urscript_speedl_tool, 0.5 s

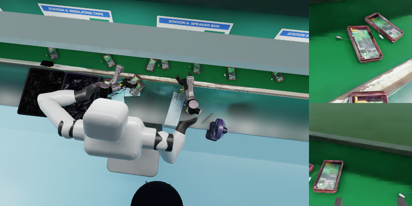R 189 1234 485, -15 28 95, 99 0 16, 71. L -166 1310 462, 61 64 46, 76 -29 -59, 69. Camera 1336, -1 97 23, 100 1 0

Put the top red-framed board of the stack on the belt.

speedl(in_tool([0.000, 0.000, 0.000, 0.00, 0.00, 0.00]), a=5) # right
rq_move(0) # right
speedl(in_tool([0.001, 0.001, 0.000, 0.01, 0.00, -0.01]), a=5) # left
rq_move(152) # left
